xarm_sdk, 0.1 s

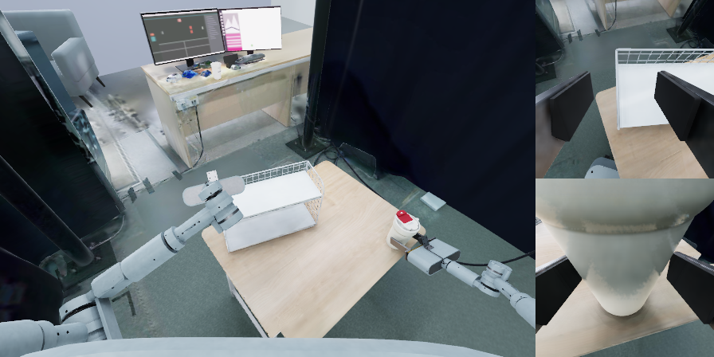R 585 -548 57, 83 38 -40, 42 -91 0, 88. L 582 159 332, 67 14 -73, 28 -96 7, 62. Base. Camera 24 0 946, 71 0 -71, 0 -100 1
right.set_servo_cartesian([584.9, -548.0, 57.4, 179.6, -66.1, 25.0])
right.set_gripper_position(850)
left.set_servo_cartesian([581.5, 159.3, 332.5, 174.1, -42.9, 20.4])
left.set_gripper_position(603)
base.move(0.0, 0.0, 0.0)

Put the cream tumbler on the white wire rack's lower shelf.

right.set_servo_cartesian([591.8, -545.3, 56.7, 179.5, -66.0, 25.1])
left.set_servo_cartesian([581.5, 159.4, 332.5, 174.1, -42.8, 20.5])
left.set_gripper_position(594)
